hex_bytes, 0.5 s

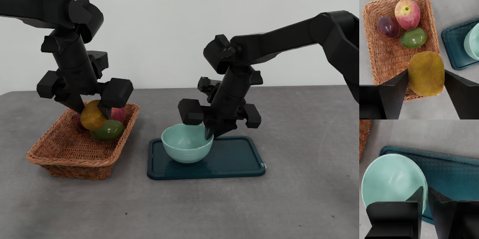R 70 399 663, -29 93 23, 93 22 29, 5. L -182 320 625, 9 94 33, 96 1 -27, 50. Camera 458, 0 47 88, 100 0 0

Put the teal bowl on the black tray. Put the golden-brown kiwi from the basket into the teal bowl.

7E780B82A80A7EA80BC4F8068138067EA7F281E94E
